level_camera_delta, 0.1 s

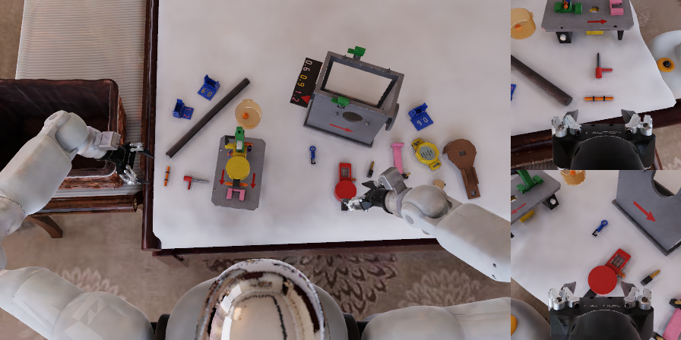R 291 1214 326, -33 88 34, 80 7 59, 78. L -291 1241 398, 50 86 -5, -11 0 -99, 76. Camera 1278, 1 95 31, 100 -1 0

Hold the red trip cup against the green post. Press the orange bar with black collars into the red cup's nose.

R506511497502500499501 L500500500500500500501
